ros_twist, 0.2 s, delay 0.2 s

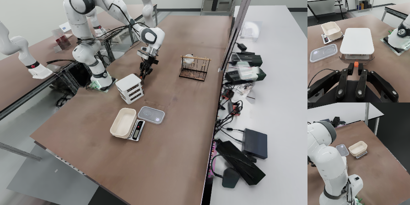R 399 67 128, -28 -57 -77, -90 45 0, 15. Camera 880 -602 744, -34 56 -76, 91 41 -10

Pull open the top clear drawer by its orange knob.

twist: {linear: {x: 0.054, y: 0.101, z: 0.000}, angular: {x: 0.00, y: 0.00, z: 0.00}}
gripper: {position: 0.000}
